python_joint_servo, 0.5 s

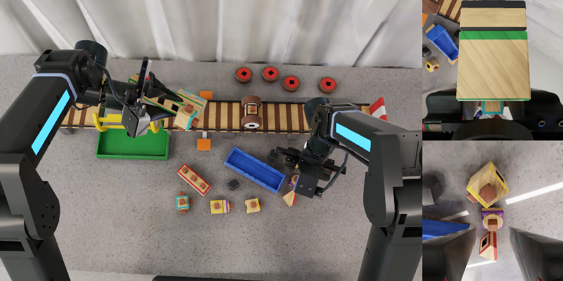R joints 1 133 78 -49 -6 -158, 332 -226 44, -25 9 -96, -36 -93 1, 40. L joints -2 130 104 -66 67 149, 430 79 265, -4 -93 -38, 53 -34 78, 31. Camera 150 3 845, 33 1 -94, -1 -100 -1
right.servo_j([0.024, 2.327, 1.367, -0.855, -0.103, -2.762])
right.gripper.move(0.040)
left.servo_j([-0.027, 2.266, 1.815, -1.145, 1.175, 2.607])
left.gripper.move(0.031)

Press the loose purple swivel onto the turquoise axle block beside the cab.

right.servo_j([0.032, 2.367, 1.336, -0.773, -0.104, -2.755])
right.gripper.move(0.041)
left.gripper.move(0.000)
